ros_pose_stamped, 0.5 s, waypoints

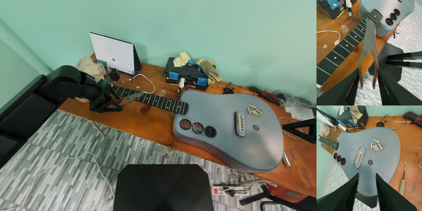R 356 -396 182, 47 44 -77, 8 -88 -46, 41. L 452 174 170, 0 -60 -80, -92 -31 23, 41. Base. Camera 217 28 573, 50 0 -87, 0 -100 0
right_pose: {position: {x: 0.3561, y: -0.3963, z: 0.1816}, orientation: {x: -0.940, y: 0.019, z: -0.243, w: 0.240}}
right_gripper: {position: 0.0410}
left_pose: {position: {x: 0.4515, y: 0.1739, z: 0.1697}, orientation: {x: 0.790, y: -0.526, z: 0.173, w: 0.262}}
left_gripper: {position: 0.0405}
base: {forward: 0.0000, left: 0.0000, turn_left: 0.000}

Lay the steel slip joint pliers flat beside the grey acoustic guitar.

right_pose: {position: {x: 0.3157, y: -0.4857, z: 0.1545}, orientation: {x: -0.979, y: 0.029, z: -0.200, w: 0.015}}
right_gripper: {position: 0.0389}
left_pose: {position: {x: 0.4701, y: 0.2476, z: 0.0991}, orientation: {x: 0.767, y: -0.618, z: 0.145, w: 0.095}}
left_gripper: {position: 0.0000}
